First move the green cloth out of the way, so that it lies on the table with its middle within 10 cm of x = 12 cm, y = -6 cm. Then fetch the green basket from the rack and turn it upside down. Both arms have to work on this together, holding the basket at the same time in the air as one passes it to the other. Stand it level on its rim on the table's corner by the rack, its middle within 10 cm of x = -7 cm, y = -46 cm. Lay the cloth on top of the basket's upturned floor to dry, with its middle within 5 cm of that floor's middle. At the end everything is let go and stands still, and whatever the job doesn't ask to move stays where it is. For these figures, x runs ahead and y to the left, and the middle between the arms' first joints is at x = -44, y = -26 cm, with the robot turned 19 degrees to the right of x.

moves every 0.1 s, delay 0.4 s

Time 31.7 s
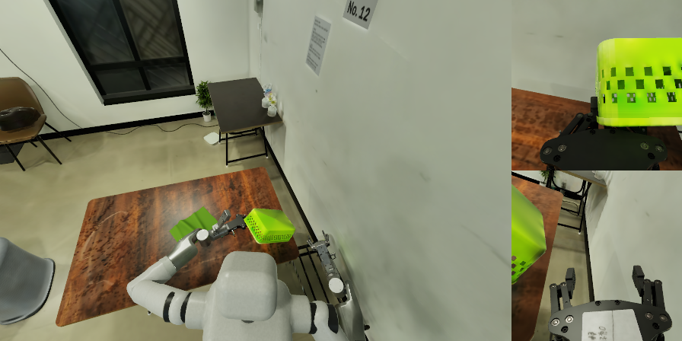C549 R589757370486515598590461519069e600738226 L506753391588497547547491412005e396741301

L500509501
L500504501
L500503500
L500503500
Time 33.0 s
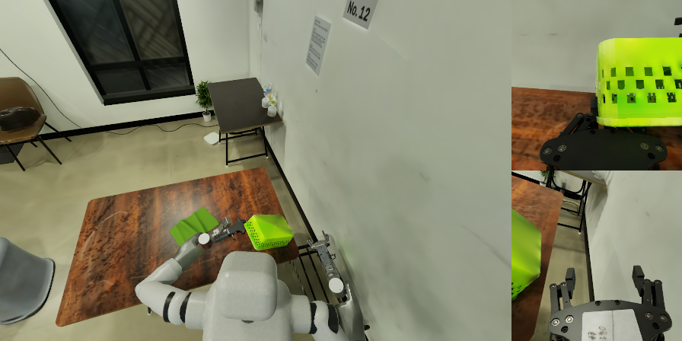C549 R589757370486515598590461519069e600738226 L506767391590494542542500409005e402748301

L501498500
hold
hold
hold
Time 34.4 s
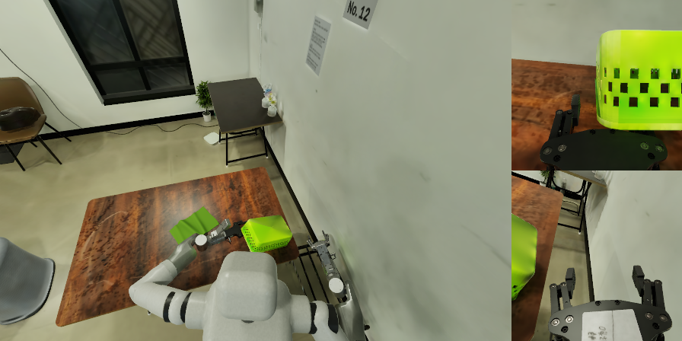C549 R589757370486515598590461519069e600738226 L500778388590511543543499410046e397744299

L489524495495500511500
L490523496496501512500
L493519496497501510500
L494515498497500507500
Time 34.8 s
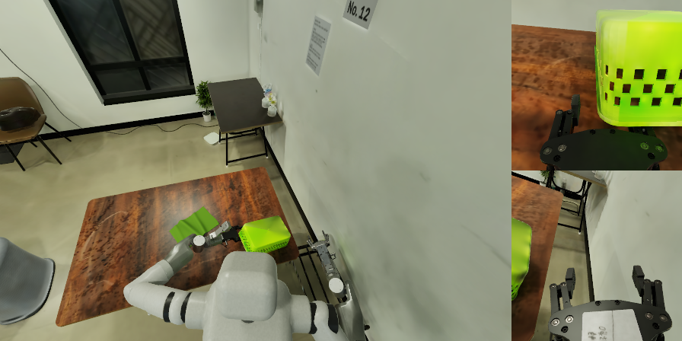C549 R589757370486515598590461519069e600738226 L495788386587528541543499410046e394740298

L490508496498500504500
L485502494
L482500492
L482500492
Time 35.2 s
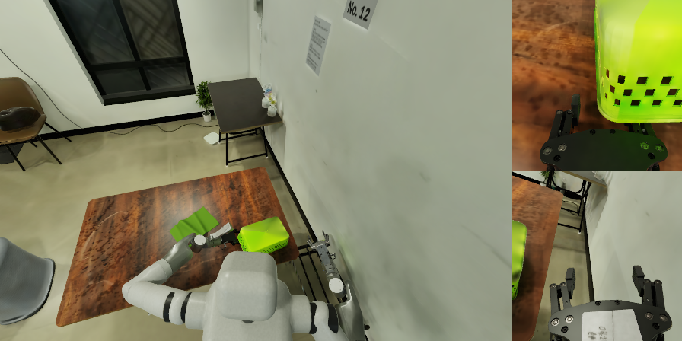C549 R589757370486515598590461519069e600738226 L491797384581543539543499410046e393738299

L482500492e492494488
L483500492e493494488
L490500495
L496500498
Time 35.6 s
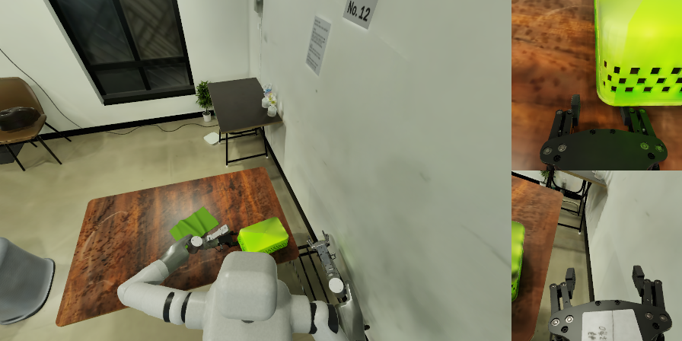C549 R589757370486515598590461519069e600738226 L486799381580546538543500410046e390736297

hold
hold
hold
hold
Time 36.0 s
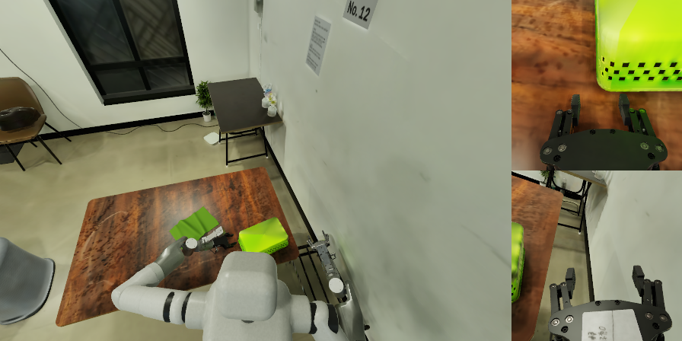C549 R589757370486515598590461519069e600738226 L480799379580546538543500410046e388734293

L492494501499498502500
L484487502497496505500
L473478505495494509500
L467471506494493511500
L456471509494492513500
L449475510493491514500
L444490511494491514500
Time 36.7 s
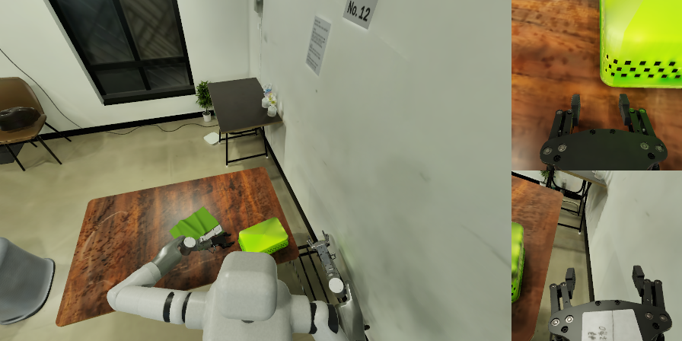C549 R589757370486515598590461519069e600738226 L476796379576551539547498412046e385729292

L443504511494492513500
L449511508494492511500
L456510509495493510500
L467508507496495507500
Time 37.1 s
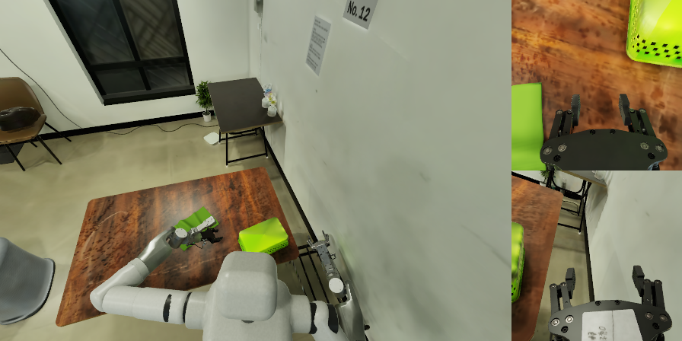C549 R589757370486515598590461519069e600738226 L457786381561568540558497418046e380715289

L476505506498496505500
L487503503499498503500
L495501502
L498500501
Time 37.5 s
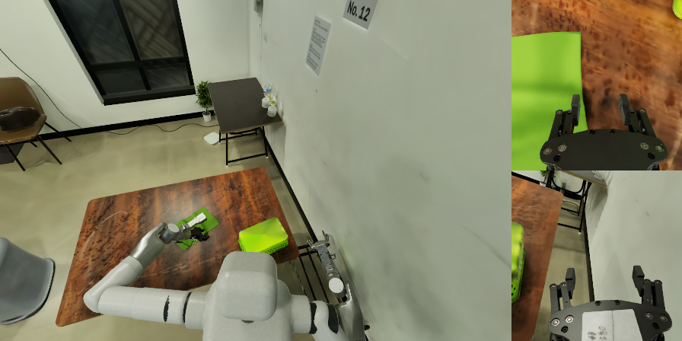C549 R589757370486515598590461519069e600738226 L439790383546580539565499424046e379711288

L498500501
L498500501
hold
hold
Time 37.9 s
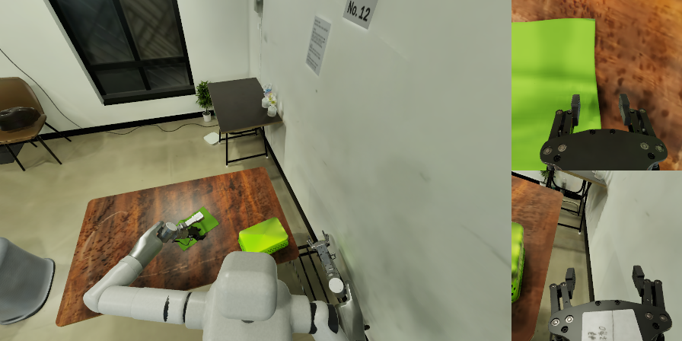C549 R589757370486515598590461519069e600738226 L434791384543582539567500426046e379711288

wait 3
L500503500
L500506501
L501508501500499500500
L501508501500498500500
L501508500
L500508500500498499500
L500508500
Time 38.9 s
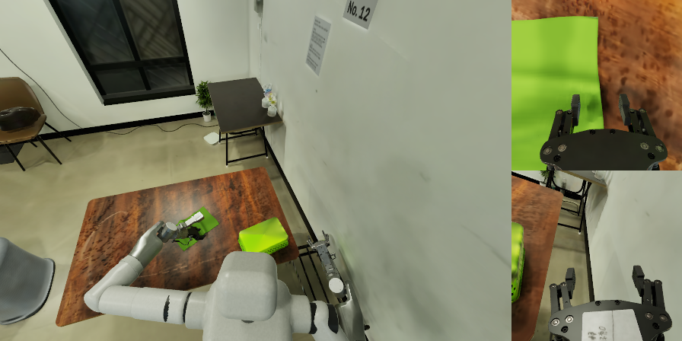C549 R589757370486515598590461519069e600738226 L434792384542582539568500426046e379712288

L500508500
L501508500
L501508500500499500500
L500508500
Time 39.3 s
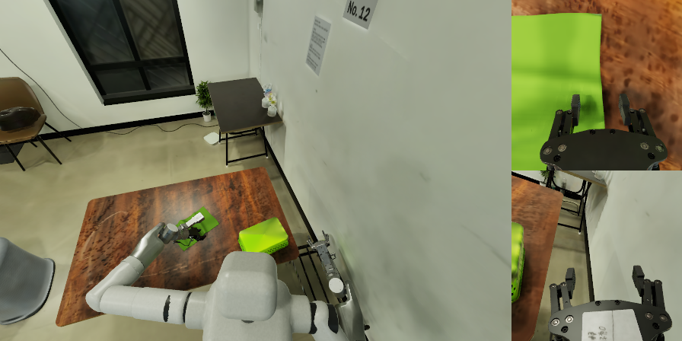C549 R589757370486515598590461519069e600738226 L434795385541582540569500428046e380713289

L500508500
L500508500
L501509499
L500510498
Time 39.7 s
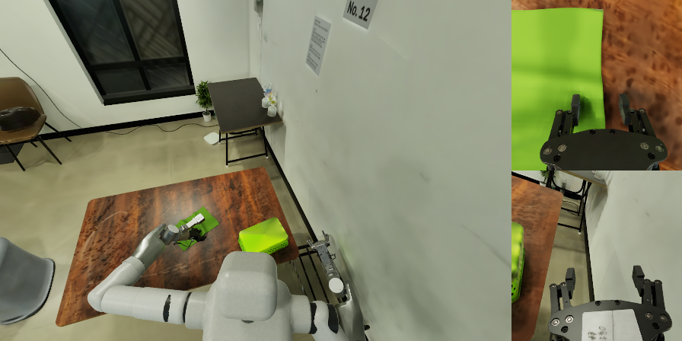C549 R589757370486515598590461519069e600738226 L434798385541582540570500429046e380715289

L500500500
L500500500500500500500
hold
L500502499
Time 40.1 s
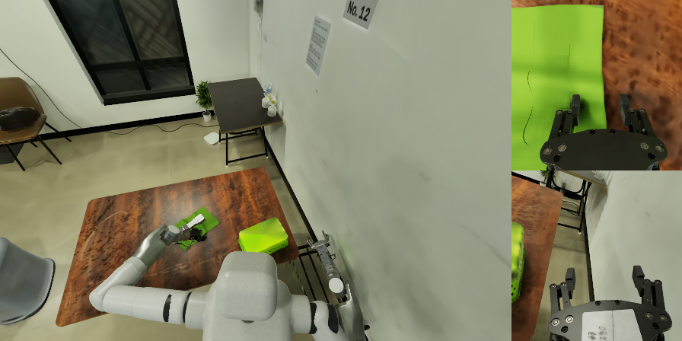C549 R589757370486515598590461519069e600738226 L434800386541581541570501429046e380716290

L500502499
L500502499
L500501499500500500460
L500501499500500500460
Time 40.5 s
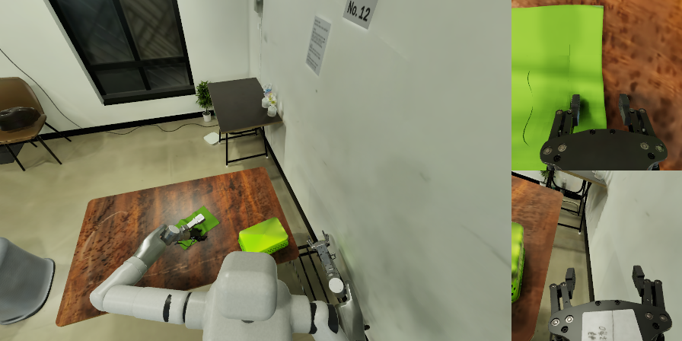C549 R589757370486515598590461519069e600738226 L434799386541581542570501429046e380716290

L500501498499500500467
L499501499499500500485
L500500500500500500492
L500499501500500500492
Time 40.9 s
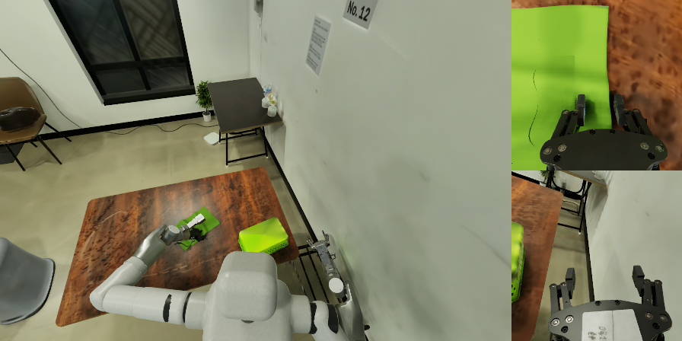C549 R589757370486515598590461519069e600738226 L434799386541581542570501429025e380716290

L500499501500500500493
hold
hold
hold
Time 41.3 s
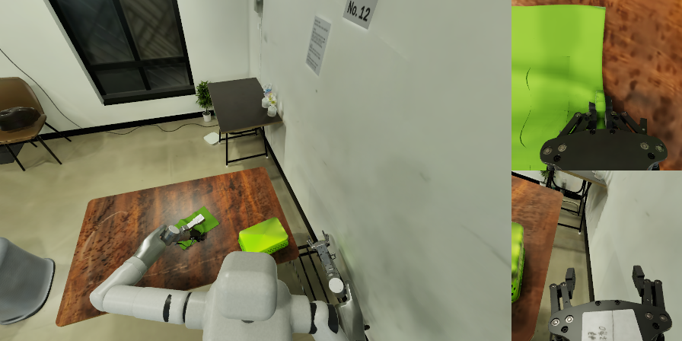C549 R589757370486515598590461519069e600738226 L434800386541581541570500429009e380716290

hold
L504489501
L508479501500501500493
L515464504501503500493
L519455505501503500493
L526448507502504499493
L531447507502505499493
L538450508502506499493
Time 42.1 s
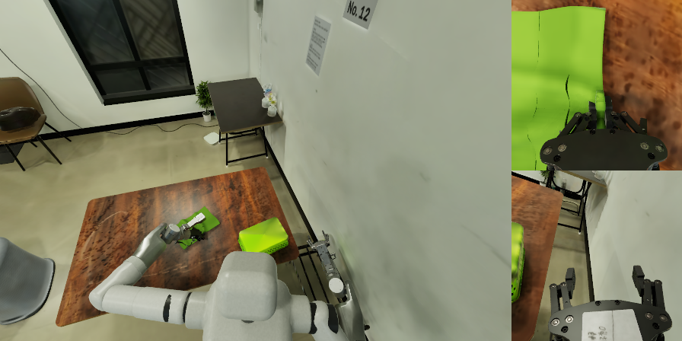C549 R589757370486515598590461519069e600738226 L436795386541582540570500428009e380715290

L543454509502507500493
L547456510502508499493
L549456510502508499493
L548459509501507499493
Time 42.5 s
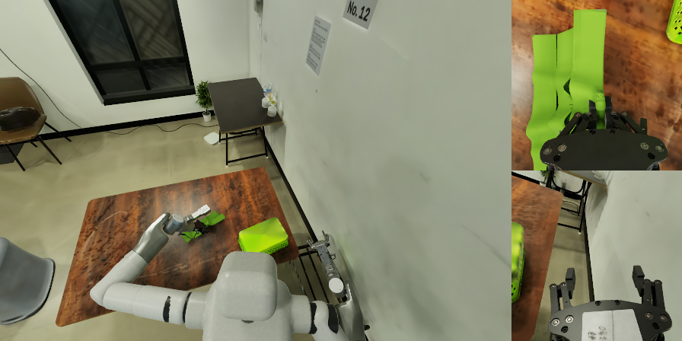C549 R589757370486515598590461519069e600738226 L446777388543582537566500425009e381715294

L549460509501507499493
L552469507502507500493
L555476505502506500493
L555488501501505501493
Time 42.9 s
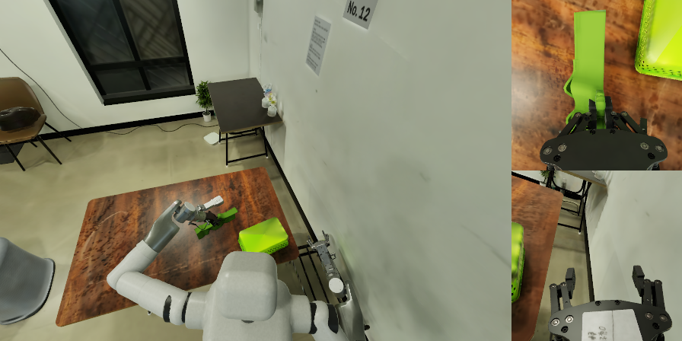C549 R589757370486515598590461519069e600738226 L464761391547582533558500418009e387719307

L556496500501505501493
L558501497501505501493
L558502496500505500493
L551502496500505500493
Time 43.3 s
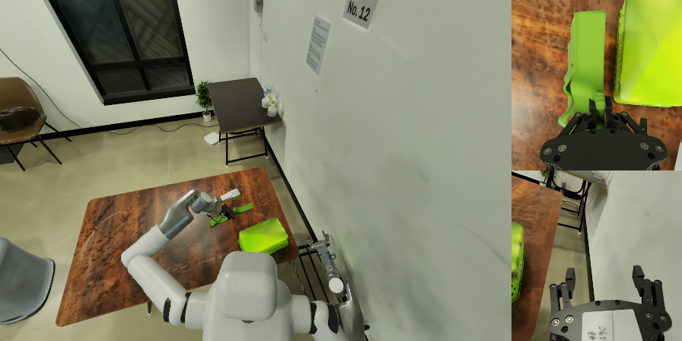C549 R589757370486515598590461519069e600738226 L485750394550582529551500414009e396714324

L544502497500504500493
L529506487e516498510
L517509477e504502502
L512512473
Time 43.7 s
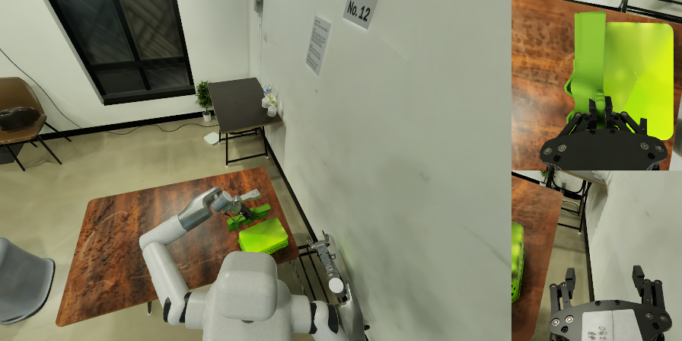C549 R589757370486515598590461519069e600738226 L508750393551582526545500411009e408711336

L513513472
L514515471e500502500
L513515472e499495501
L509517474
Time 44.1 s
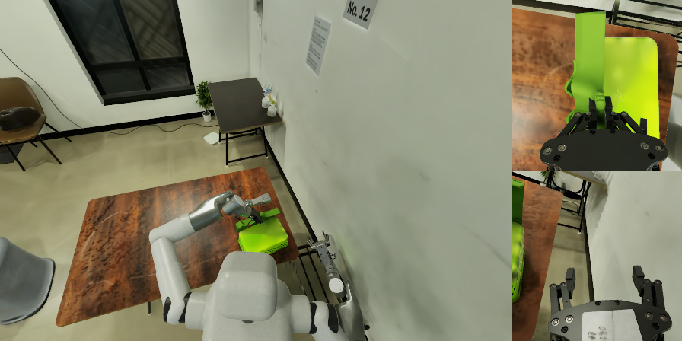C549 R589757370486515598590461519069e600738226 L519753388551582525543501410009e415711340

L510517474
L512520473
L512521473e505497503
L511522474e505496503
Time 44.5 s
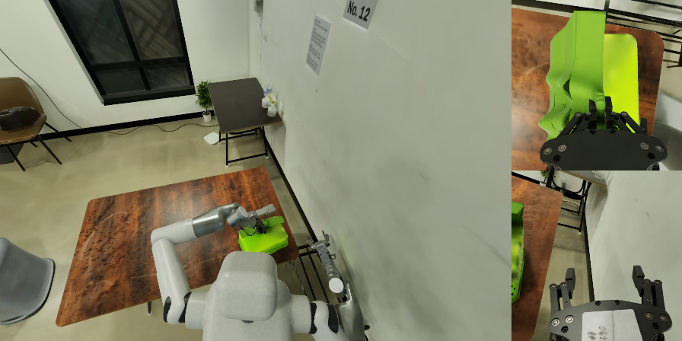C549 R589757370486515598590461519069e600738226 L524760378552582525543501410009e415713340

L508522478
L508522478
L508521479
L507516483
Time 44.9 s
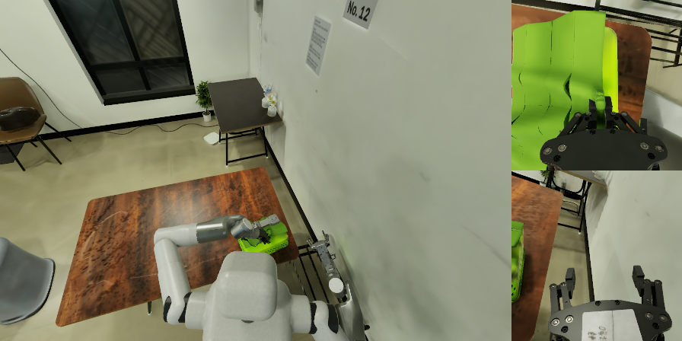C549 R589757370486515598590461519069e600738226 L529768368552582525543500410009e417716341

L505512487
L503506493
L501502497
hold
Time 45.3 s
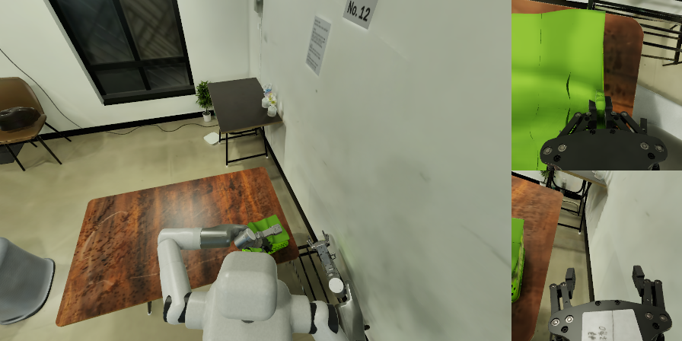C549 R589757370486515598590461519069e600738226 L532776361551582525543501410009e420719341

hold
hold
L501499499500500500540
L500499499500500500540
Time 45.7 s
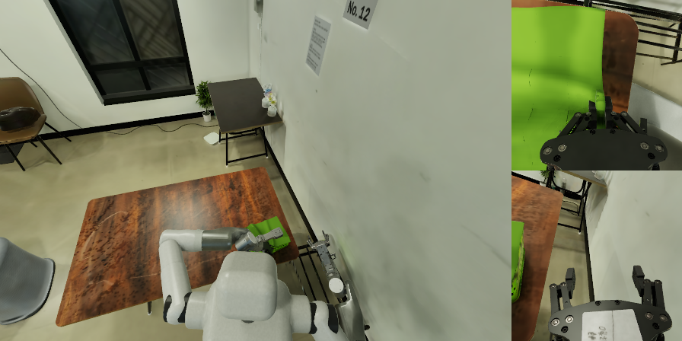C549 R589757370486515598590461519069e600738226 L533778359551582525543500410009e421721341

L500500499500500500540
L500500500500500500534
L500500500500499500521
L500500500500499500510
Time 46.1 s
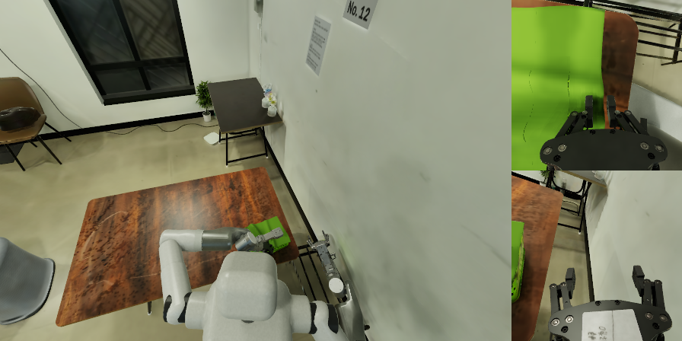C549 R589757370486515598590461519069e600738226 L533778358552582525543500410026e421721341

hold
hold
hold
hold
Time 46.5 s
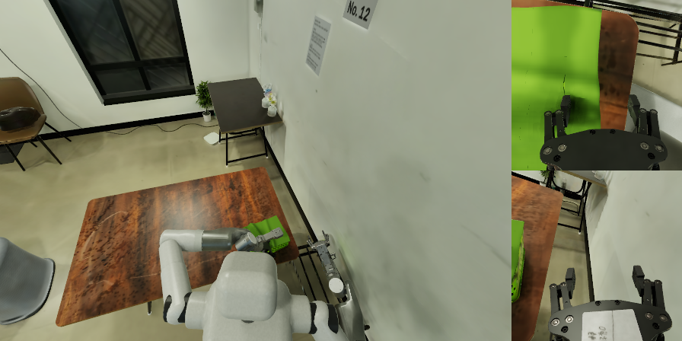C549 R589757370486515598590461519069e600738226 L533778358551582525543501410068e421721341

L500490500
L500480500
L493470503
L486466504
L475469507
L468473507
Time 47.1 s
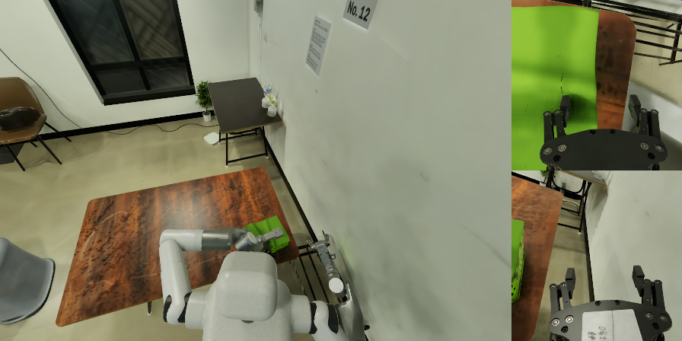C549 R589757370486515598590461519069e600738226 L533776358551582524543500410069e420720341

L466477506e466476485
L468479506e468475483
L474484506
L480489505
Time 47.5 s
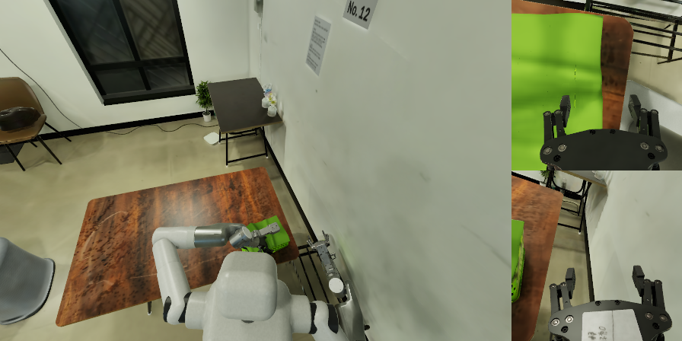C549 R589757370486515598590461519069e600738226 L526764358552582524543500410069e414713339

L490494503
L496497503e496493497
Le498494499
hold
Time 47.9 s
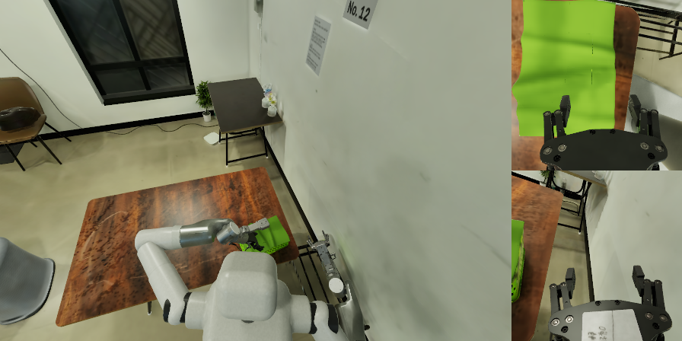C549 R589757370486515598590461519069e600738226 L515757359552582525543500410069e404706334

hold
hold
hold
hold
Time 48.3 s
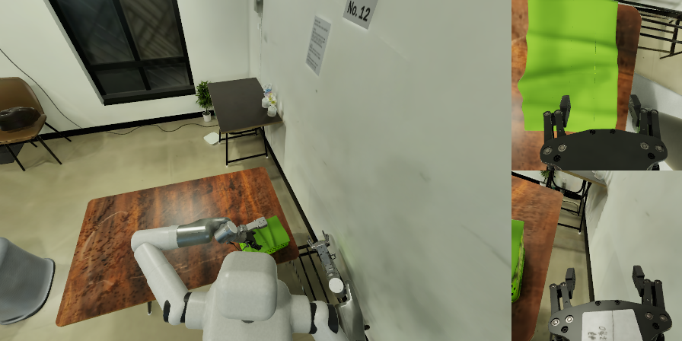C549 R589757370486515598590461519069e600738226 L513756360552582525543500410069e402704332

hold
hold
hold
hold
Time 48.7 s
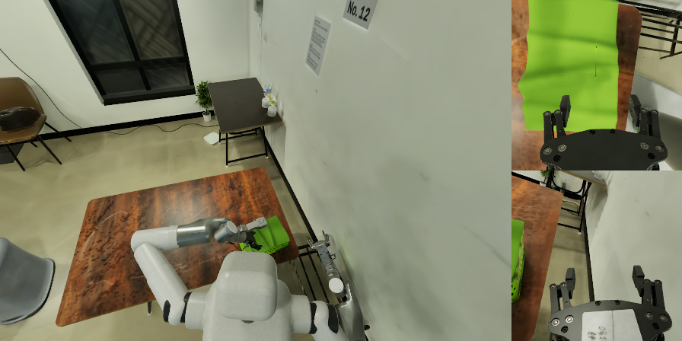C549 R589757370486515598590461519069e600738226 L513756360551582525543500410069e402704332

hold
hold
hold
hold
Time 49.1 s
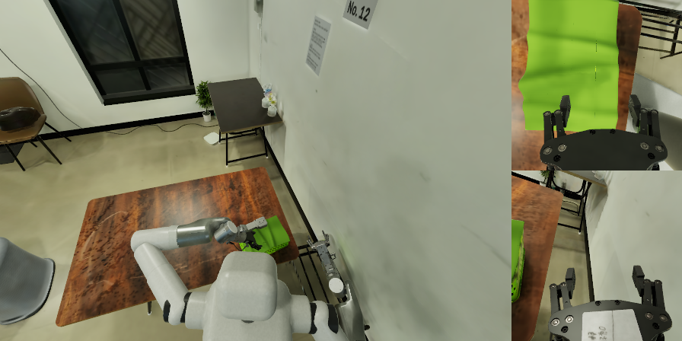C549 R589757370486515598590461519069e600738226 L513756360551582525543500410069e402704332

done
